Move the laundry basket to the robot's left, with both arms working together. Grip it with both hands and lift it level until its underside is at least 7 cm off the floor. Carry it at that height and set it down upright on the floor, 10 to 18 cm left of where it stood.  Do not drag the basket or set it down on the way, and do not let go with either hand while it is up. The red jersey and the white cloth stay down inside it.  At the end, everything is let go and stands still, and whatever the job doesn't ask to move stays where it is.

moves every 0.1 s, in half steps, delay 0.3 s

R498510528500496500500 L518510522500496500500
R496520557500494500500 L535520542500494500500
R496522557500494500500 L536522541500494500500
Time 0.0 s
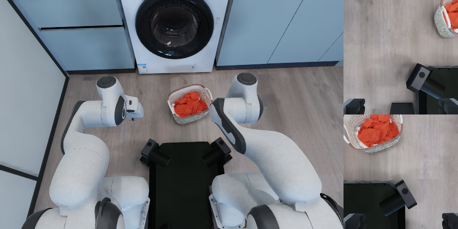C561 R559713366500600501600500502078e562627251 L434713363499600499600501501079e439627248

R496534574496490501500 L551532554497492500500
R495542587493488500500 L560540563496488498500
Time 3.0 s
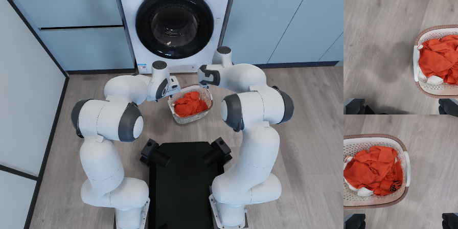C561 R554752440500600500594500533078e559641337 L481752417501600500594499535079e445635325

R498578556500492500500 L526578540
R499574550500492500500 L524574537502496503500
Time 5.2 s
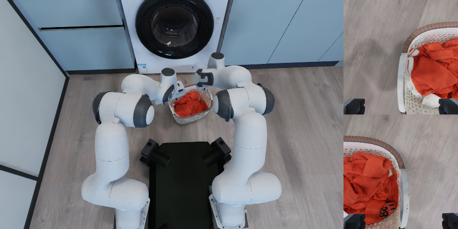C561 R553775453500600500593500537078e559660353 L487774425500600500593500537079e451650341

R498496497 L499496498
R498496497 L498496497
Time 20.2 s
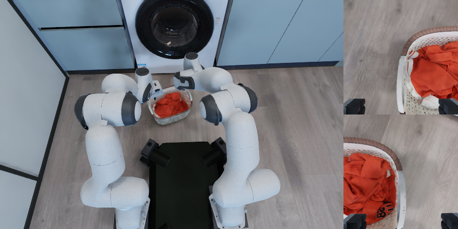C561 R519774452501600499593499537076e545663353 L452772425499600500593501538078e439644337

R499490498 L501502504
R499494498 L502502503
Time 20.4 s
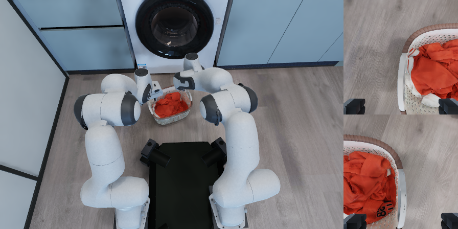C561 R519774452501600499593499537076e546663353 L452772424500600500593500538078e438645338

L502500503
L501500504
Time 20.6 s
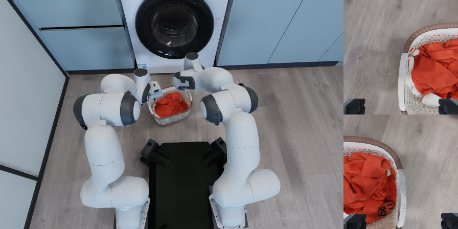C561 R519773452500600500593500537076e546662352 L452773424500600499593500537078e438645338

R498504501 L501500504
R500504503 L501500504
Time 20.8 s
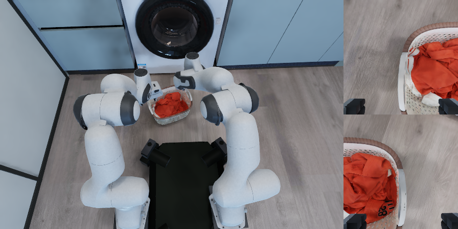C561 R519772451500600500593500536076e546661352 L452773424500600499593500537078e438645338

L499500506
L499500506
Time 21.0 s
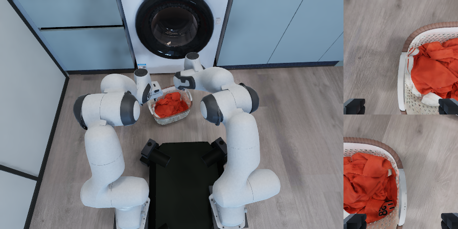C561 R519772451500600500593500536076e546661352 L452773424501600500593500537078e438645338

L501500504
hold
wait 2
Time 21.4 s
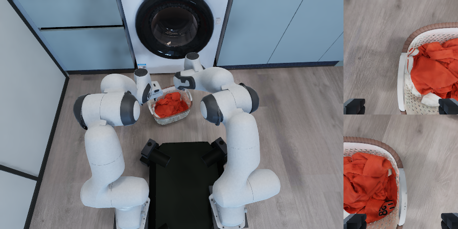C561 R519772451500600500593500536076e546661352 L452773425501600500593500537078e438645338

hold
hold
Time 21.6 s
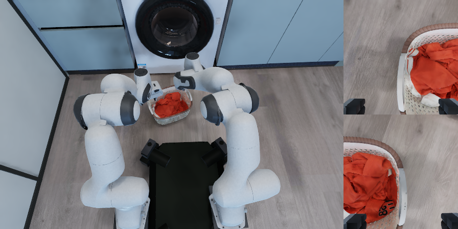C561 R519772451500600500593500537076e546661352 L452773425501600500593500537078e438645338

hold
hold
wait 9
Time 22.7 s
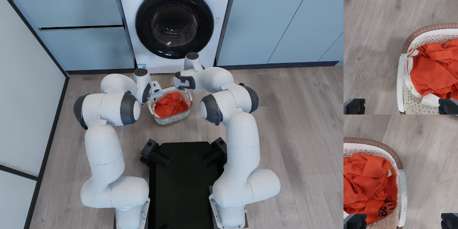C561 R519773452500600500593500537076e546662353 L452773425501600500593500537078e438645338

done
